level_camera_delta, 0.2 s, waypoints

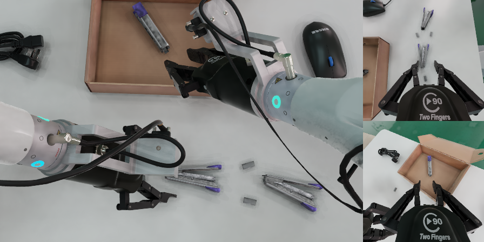R -9 758 292, -48 74 46, 82 21 53, 39. L -25 799 110, 54 84 -4, -5 -1 -100, 50. Camera 847, -1 97 25, 100 1 0

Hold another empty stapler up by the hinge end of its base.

R536480457477509512502 L535494508502506507500
